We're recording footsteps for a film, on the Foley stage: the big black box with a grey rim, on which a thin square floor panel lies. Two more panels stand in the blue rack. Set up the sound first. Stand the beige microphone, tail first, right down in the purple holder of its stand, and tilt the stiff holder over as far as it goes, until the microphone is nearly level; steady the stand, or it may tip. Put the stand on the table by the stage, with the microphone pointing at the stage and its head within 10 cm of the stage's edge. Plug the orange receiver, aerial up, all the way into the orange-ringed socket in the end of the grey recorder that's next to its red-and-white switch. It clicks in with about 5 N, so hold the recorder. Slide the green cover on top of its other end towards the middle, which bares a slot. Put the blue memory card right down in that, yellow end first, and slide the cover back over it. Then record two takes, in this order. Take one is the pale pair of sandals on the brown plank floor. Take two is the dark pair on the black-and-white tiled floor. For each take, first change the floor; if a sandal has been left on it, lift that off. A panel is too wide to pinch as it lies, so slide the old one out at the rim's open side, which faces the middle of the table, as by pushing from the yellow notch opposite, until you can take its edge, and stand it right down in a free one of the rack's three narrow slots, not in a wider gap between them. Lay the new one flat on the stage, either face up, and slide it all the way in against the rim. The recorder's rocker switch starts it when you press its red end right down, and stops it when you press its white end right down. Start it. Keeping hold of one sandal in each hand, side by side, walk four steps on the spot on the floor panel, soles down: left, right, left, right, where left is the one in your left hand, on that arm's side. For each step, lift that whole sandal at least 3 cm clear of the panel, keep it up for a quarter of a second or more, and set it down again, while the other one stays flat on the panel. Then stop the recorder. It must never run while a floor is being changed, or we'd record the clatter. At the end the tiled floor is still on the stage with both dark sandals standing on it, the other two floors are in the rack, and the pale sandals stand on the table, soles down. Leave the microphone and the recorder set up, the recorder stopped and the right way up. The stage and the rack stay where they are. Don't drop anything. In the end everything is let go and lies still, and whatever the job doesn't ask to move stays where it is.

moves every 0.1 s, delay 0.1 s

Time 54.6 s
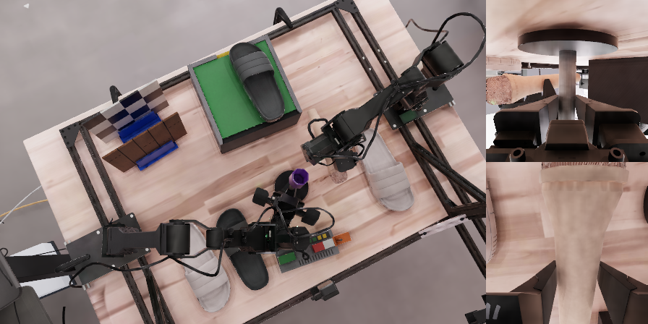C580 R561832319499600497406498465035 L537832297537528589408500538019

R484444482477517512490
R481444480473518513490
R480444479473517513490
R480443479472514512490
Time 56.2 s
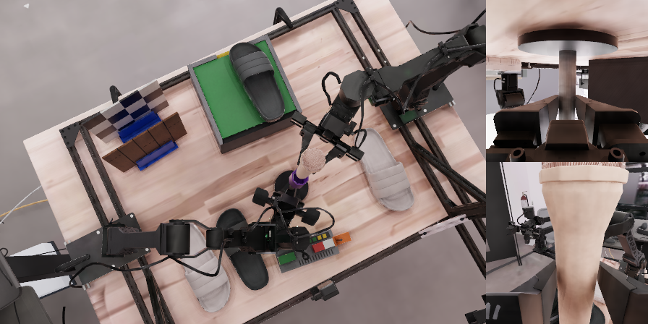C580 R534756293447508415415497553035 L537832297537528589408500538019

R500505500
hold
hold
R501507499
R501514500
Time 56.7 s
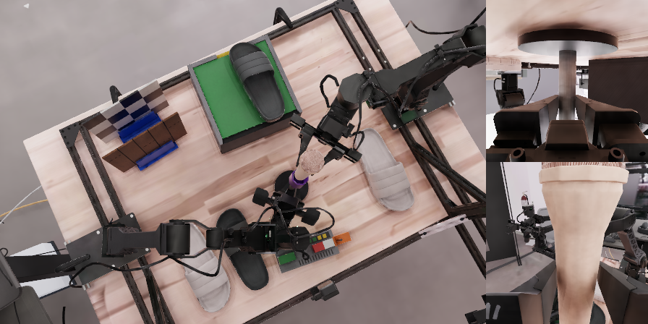C580 R534758293448507415415497552035 L537832297537528589408500538019

R501518500
R500519500
R499524500
R500527500
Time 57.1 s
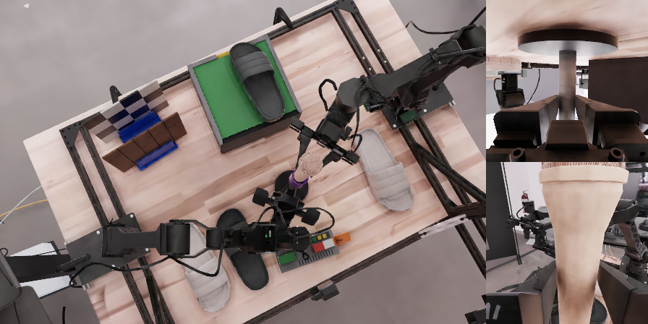C580 R535766293448507415415497552035 L537832297537528589408500538019

R500528500
R500527500
R500519500
R500512500
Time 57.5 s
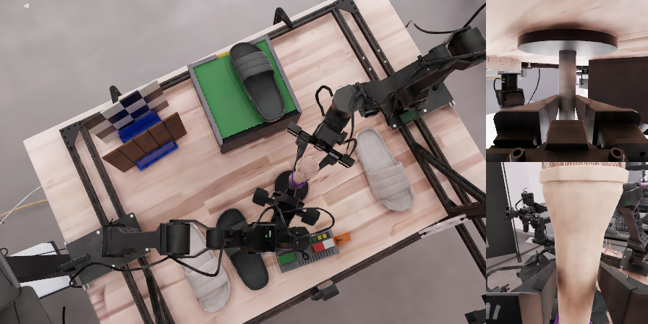C580 R535776293448507415415497552035 L537832297537528589408500538019

R500508500
R500507500
R505505500500497504490
R511504500501493508490
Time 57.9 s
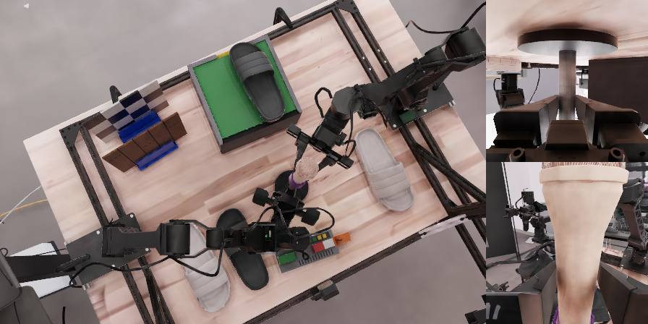C580 R535778293448506415414496552035 L537832297537528589408500538019

R514505499502491510490
R515505499502491511490
R514504500502492510490
R513505500502493509490
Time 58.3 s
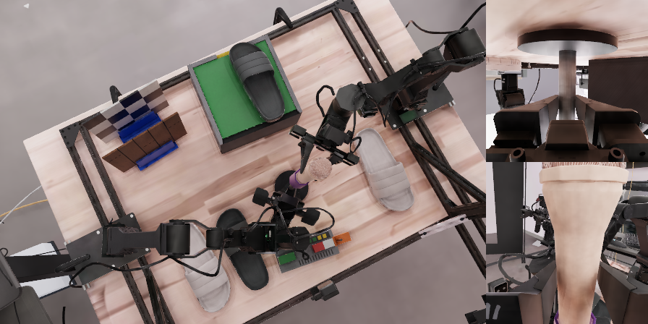C580 R540778293458500409411482542035 L537832297537528589408500538019

R507505499501496505490
R502504500
R500503500
R500503500
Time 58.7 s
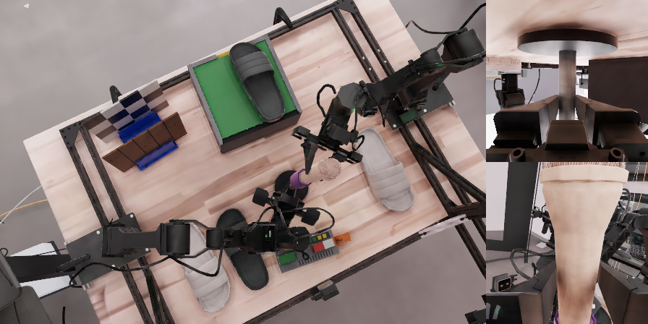C580 R543779293463498407410475536035 L537832297537528589408500538019

R500503500
R500503500
R500503500
R500503500
R509505500502495506490
R518507500504489514490
R524510499507485519490
R525513499508485520490
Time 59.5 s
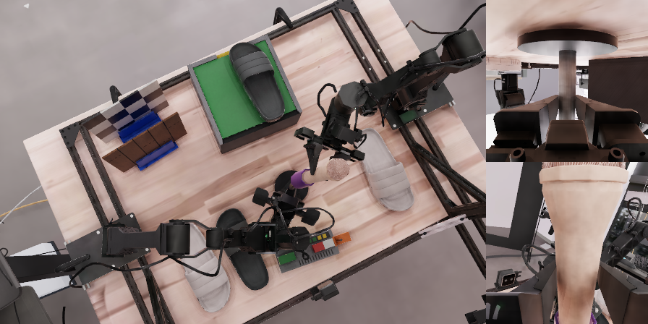C580 R546780293469497405411466530035 L537832297537528589408500538019

R525514499509486521490
R524517500510486520490
R522518500511487521490
R521519500511487521490
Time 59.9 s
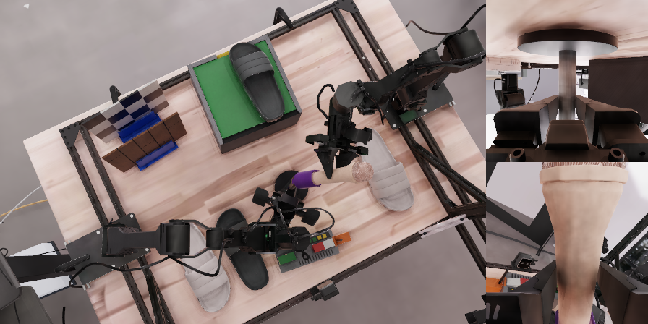C580 R558785292493504400423436503035 L537832297537528589408500538019

R519522500513488520490
R517522500513490520490
R515524500514491521490
R513525500515492521490
